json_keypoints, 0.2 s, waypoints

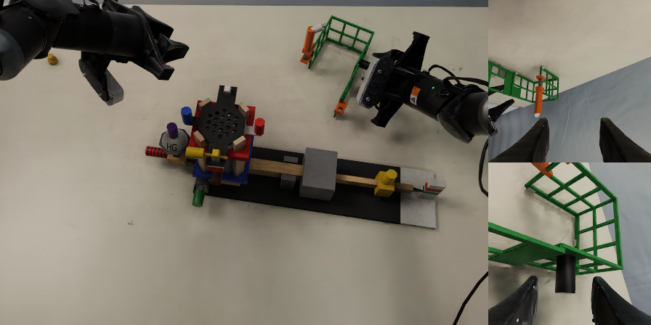R 504 -228 62, 78 32 -54, 62 -33 71, 42. L 470 123 171, 44 -62 -65, 82 58 0, 39. Camera -4 23 705, 44 -2 -90, -1 -100 1
{"right": {"points": [410.6, -266.5, 125.8, 485.0, -217.5, 39.7, 523.4, -237.9, 83.4]}, "left": {"points": [417.1, 198.0, 248.9, 494.2, 140.5, 171.3, 446.0, 106.4, 171.2]}}

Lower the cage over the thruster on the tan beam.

{"right": {"points": [421.7, -259.5, 119.0, 497.7, -213.7, 32.9, 534.2, -233.4, 74.9]}, "left": {"points": [417.1, 198.0, 249.3, 494.1, 140.2, 171.8, 445.3, 106.2, 171.4]}}
